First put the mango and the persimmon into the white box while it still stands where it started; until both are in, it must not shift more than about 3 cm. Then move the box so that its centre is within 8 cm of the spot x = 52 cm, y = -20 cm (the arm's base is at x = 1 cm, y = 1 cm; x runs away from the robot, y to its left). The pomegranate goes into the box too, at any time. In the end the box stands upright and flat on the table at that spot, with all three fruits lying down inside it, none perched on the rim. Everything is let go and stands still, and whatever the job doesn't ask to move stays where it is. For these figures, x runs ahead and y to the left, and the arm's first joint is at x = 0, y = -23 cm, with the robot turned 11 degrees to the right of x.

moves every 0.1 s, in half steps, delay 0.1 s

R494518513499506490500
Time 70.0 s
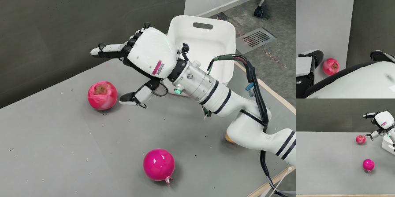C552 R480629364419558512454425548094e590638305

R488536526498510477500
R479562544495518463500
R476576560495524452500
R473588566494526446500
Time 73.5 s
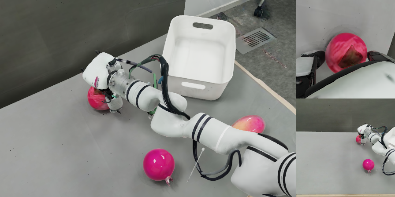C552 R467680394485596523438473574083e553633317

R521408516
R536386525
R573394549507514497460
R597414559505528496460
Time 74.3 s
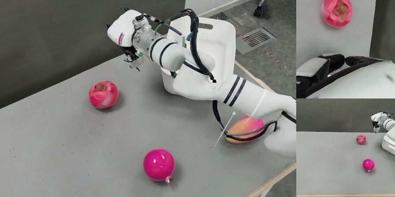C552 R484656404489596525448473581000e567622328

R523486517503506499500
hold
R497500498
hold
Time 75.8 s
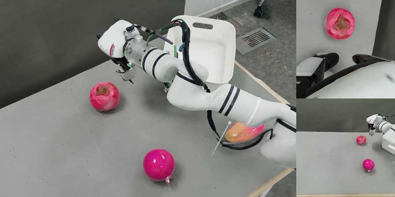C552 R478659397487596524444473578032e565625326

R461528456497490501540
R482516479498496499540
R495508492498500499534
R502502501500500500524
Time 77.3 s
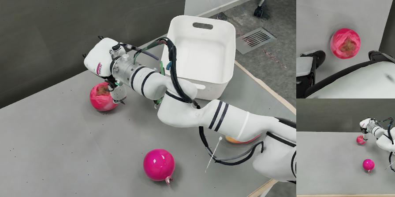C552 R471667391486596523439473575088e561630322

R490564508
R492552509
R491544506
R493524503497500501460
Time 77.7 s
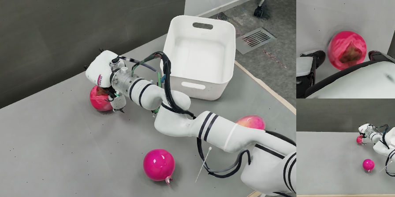C552 R470679393487596523439474575088e556633317

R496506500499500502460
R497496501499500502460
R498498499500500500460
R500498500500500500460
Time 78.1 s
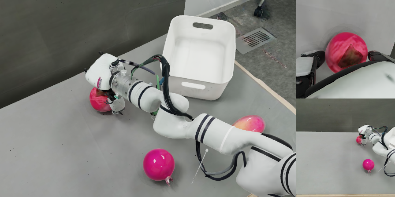C552 R469681393486597522439474575084e554634316

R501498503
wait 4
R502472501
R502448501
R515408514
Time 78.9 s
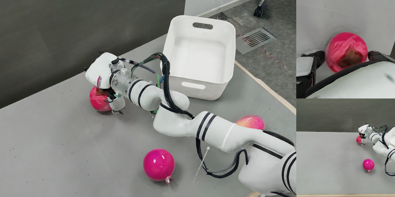C552 R469678392486597520439475576084e556632319

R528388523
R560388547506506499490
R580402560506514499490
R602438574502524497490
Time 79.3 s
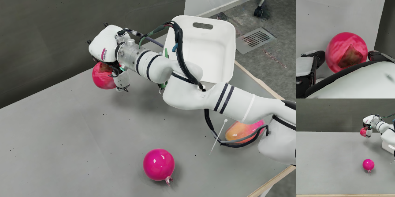C552 R476658398485597521441474577084e565622328

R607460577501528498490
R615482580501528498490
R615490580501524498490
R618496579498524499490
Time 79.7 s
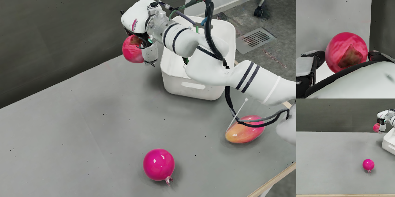C552 R497650413490597524455474586084e573616331

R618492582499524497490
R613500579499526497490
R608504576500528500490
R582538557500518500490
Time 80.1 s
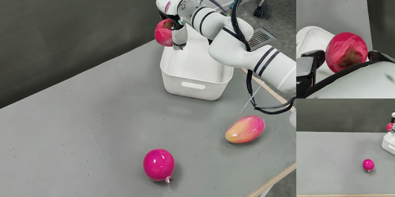C552 R519650428495597525470475592084e578613332

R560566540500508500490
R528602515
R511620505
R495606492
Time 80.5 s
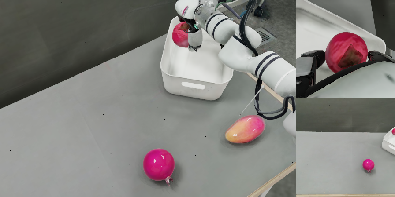C552 R530662437497596527476473593084e575616331

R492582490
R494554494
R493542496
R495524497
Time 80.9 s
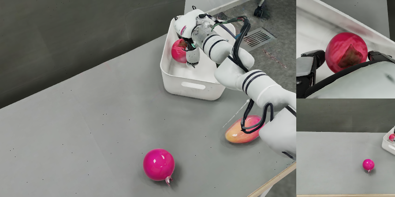C552 R530677436497597526476474594084e566621329

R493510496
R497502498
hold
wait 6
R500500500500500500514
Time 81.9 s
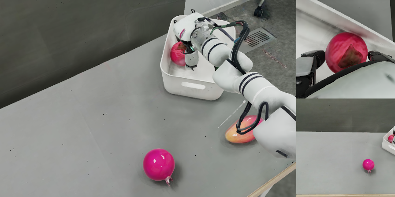C552 R529679436496597525476475594084e564622328

R500498500500500500513
R500498500500500500511
R502498501500500500507
R504476498500500500505
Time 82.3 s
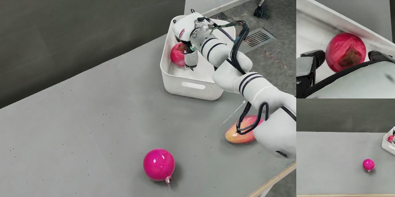C552 R529678435496597525476475594087e565622328

R504452493500500500505
R512414481502500497505
R518392469
R532396442502496497490
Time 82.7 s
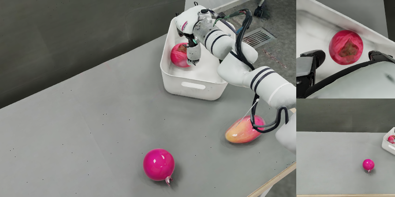C552 R530668432495597523478476594087e577620328

R543412421499494497490
R550450411498494496494
R548474410498494496500
R548496405496492495500
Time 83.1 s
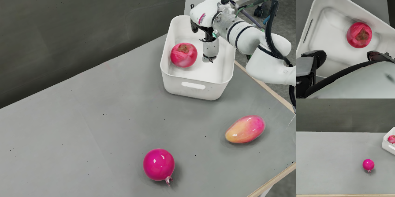C552 R539655417494597521476478595083e599611324

R547496407496492495500
R551502397495492497500
R554512389494494498500
R560516384492496502500
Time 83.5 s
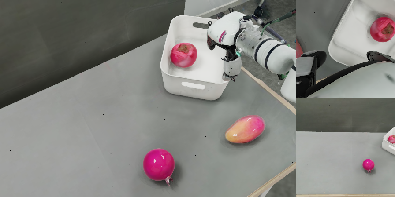C552 R550654398496598519471481594082e614607311

R560514379492496502500
R561512382493496503500
R558514386493496503500
R549522408494498501500
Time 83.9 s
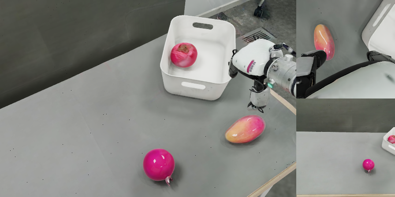C552 R562657375495599514468485593082e625607289

R537528426494498501500
R520538458
R507546481
R499530494
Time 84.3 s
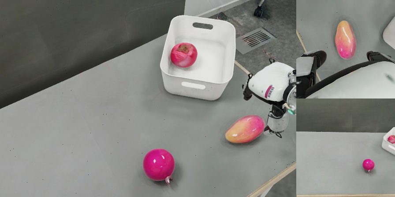C552 R568663363495599511466487593082e628605274

R498510496
R498500499
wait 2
R496520502
R496540507
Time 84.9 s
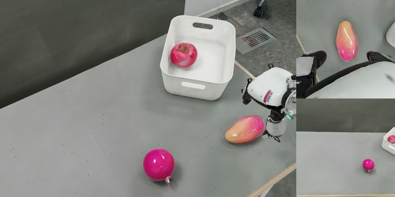C552 R568666363494599511466487593082e626608273

R496556507
R496560507
R497552505
R498540503
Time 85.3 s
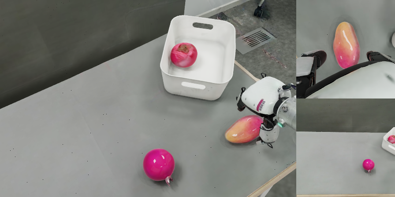C552 R567676365494599511466487593082e623615273

R498530503
R496528502
R497518501499500502460
R498508499499500502460
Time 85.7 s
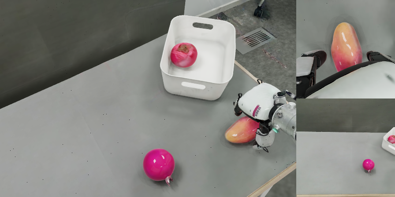C552 R567682365494599511466488593076e621620272

R500502500500500500460
R500500500500502500460
R500500500500502500460
R498500499500500500460
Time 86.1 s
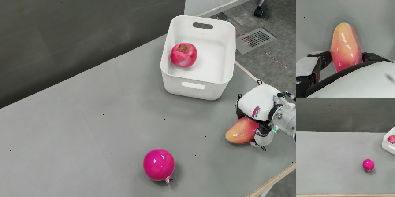C552 R567683365494599511467487593058e621620272

R500500500500500500460
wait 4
R500472500
R499444502502500501490
R486404522512498503490
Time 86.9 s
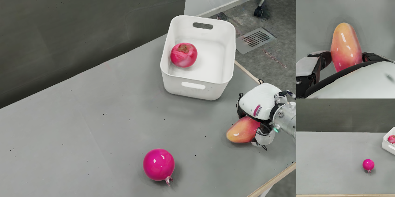C552 R567680365493599511468488594058e622618273

R477380535518498505490
R458388566517486506490
R445408591514476504490
R439440615509470501490
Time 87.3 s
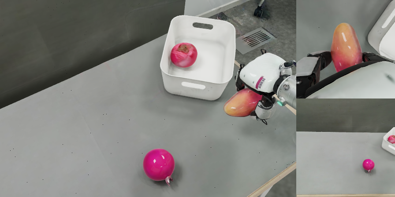C552 R562659375488597519464478590058e624610282

R432462625506468499490
R433482628500468496490
R430488629497468493490
R441518607495474490490
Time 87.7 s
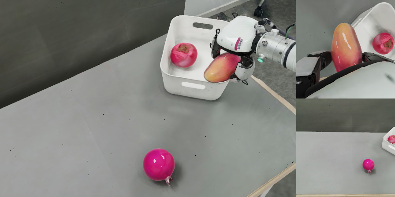C552 R549653398483597517446477581058e618595310

R454548584495480490490
R477590547491490487490
R490610527491494485490
R493606500490494486490
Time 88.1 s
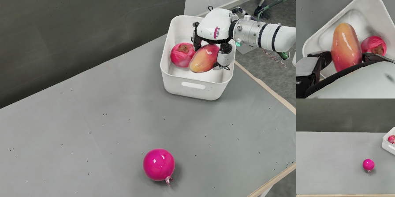C552 R542664413487599509438484577058e597586331

R494580498496496491490
R493550500
R497540498
R496518500
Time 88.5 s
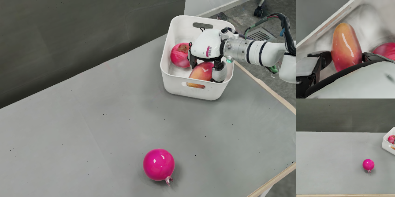C552 R541679412492599506436490576058e585593336

R497506501
R496498502
hold
R496500500
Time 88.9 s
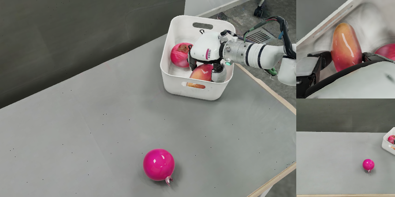C552 R541681413492600506436490576058e583595336

R496500500
hold
hold
hold
R498498499500500500523
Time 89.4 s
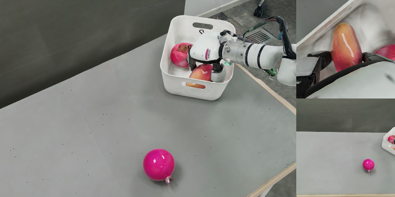C552 R541681412492599506436490576058e583595336

R500498500500500500523
R500498500500500500520
R503498502500500500511
R503474499500500500508
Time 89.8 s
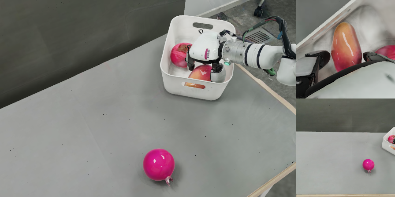C552 R540681412491599506436490576068e584594336

R502452497501500498506
R498428489501500503505
R497420479499502502505
R493430474498502503521
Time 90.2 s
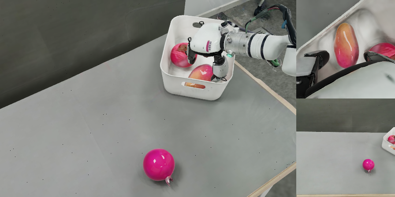C552 R541671411493600506434491575071e590587334

R487444473500502504521
R489462469501498503517
R485466467501496506511
R484474462502492504507
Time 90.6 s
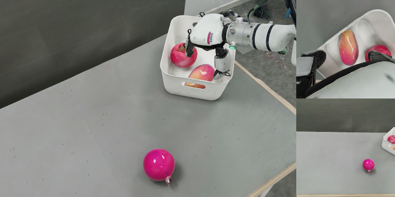C552 R539660405492600506433491574085e602585328

R481476459502492504506
R474482448501490506505
R473492438502488504505
R464502408502482504500
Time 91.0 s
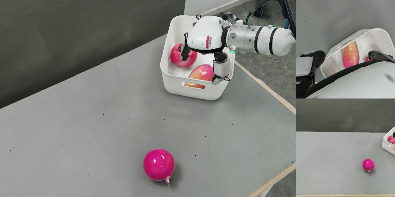C552 R534657396490599507429488569087e610591322

R453508387502478504500
R445514370501476506500
R443514369501478506500
R444516368501478506500
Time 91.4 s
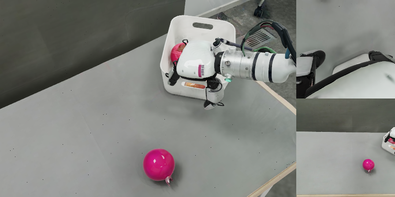C552 R525658374487599507420485558088e615595315

R444514368501478506500
R446512373501480506500
R447510381501480506500
R460506410500486504500
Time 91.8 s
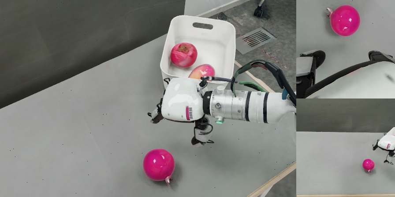C552 R515662349484598507412482544088e617599311

R471504437500490504500
R487500473
R495500490
hold
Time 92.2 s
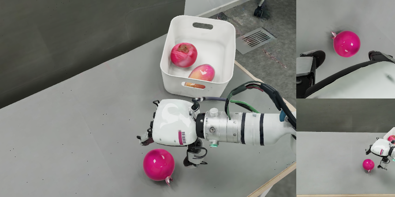C552 R510663338481598506410480539088e617603310

hold
hold
R494528501
R489558502
R487566501
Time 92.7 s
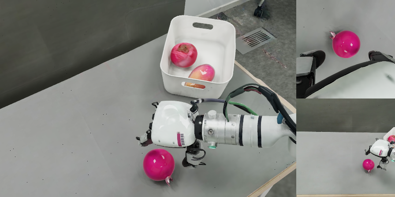C552 R510666338481598507410480538088e616606309

R486560503
R489548502
R492542502
R494522501497500501460
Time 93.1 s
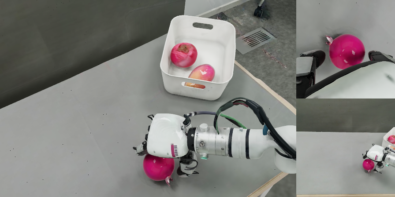C552 R507677339481598507410480539088e613617306

R498508499497500501460
R498500499500500500460
R500500500500500500460
R500500500500500500460
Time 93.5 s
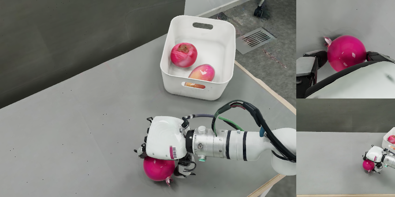C552 R507680339481598506410480539075e612619306

R500500500500500500460
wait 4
R500472500
R501446503
R505412518
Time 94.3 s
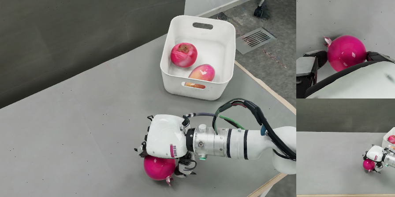C552 R507676339481598505410481540075e613615307

R512394529
R520400551507506497490
R525420561505512496490
R536448582506524494490
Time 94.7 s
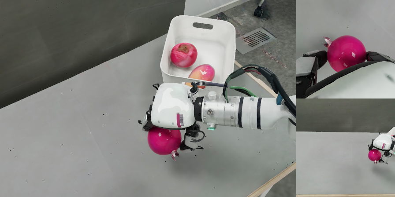C552 R511657347481598507412480543075e616598314

R542466598506532494490
R553484614504538493490
R556488625507540493490
R556494628507538493490
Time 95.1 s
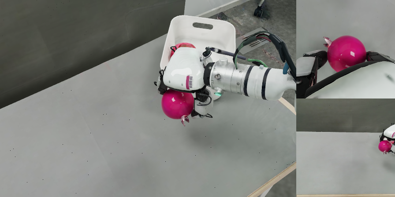C552 R520651368487598514424482562075e615589316

R553494626506536494490
R554494627505536496490
R556492628505536496490
R555492630506536494490
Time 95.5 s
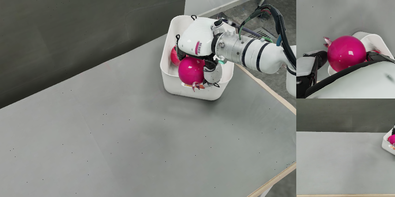C552 R531650393496598519441482579075e610587321

R552490630506536494490
R552492628506536494490
R555494630506536494490
R550500619506534494490
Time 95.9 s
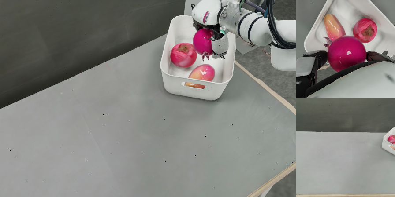C552 R543649418504597522463481591075e600587329

R545508609506532494490
R532544577503520495490
R521572553503510495490
R511600524499504494490
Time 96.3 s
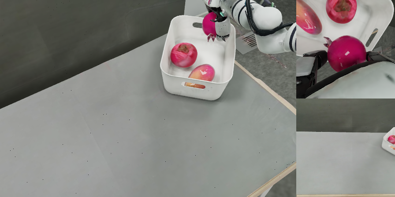C552 R551653437510596524481478596075e586589336

R506610509
R503594499
R503574495
R501548498
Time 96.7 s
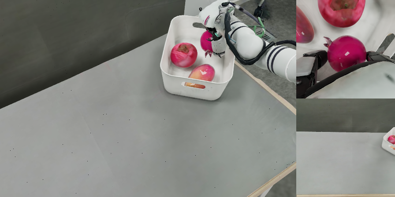C552 R552671440512596524481478596075e577603336

R501540498
R501522498
R504510498
hold
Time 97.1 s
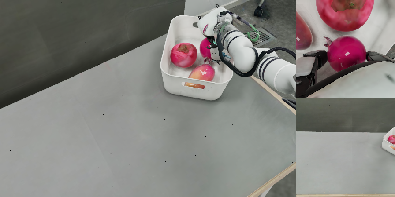C552 R552677440512596524481479596075e573609335

hold
R498500499500500500522
R498500499500500500522
R498500499500500500519
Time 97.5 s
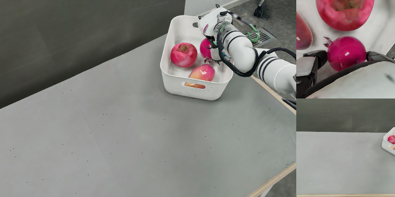C552 R552677440513596524481479596078e573609335

R502498501500500500511
R498482499500500500508
R499466497500500500506
R484448492502496501505
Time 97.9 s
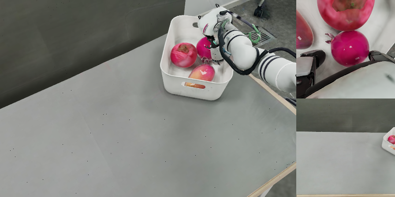C552 R552676439513596523481479596087e574607335

R478442486501490498505
R459444474499478497460
R449450468499470494460
R436462459497458493464
